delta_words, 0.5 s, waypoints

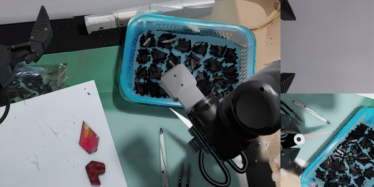R 139 865 109, 5 100 3, 81 -6 58, 33. L -226 698 344, 19 25 95, 98 2 -20, 108. Camera 974, 0 97 23, 100 0 0

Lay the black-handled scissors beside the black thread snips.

R right 12 down 89 near 18 tipnear 1 cw 1 close 33
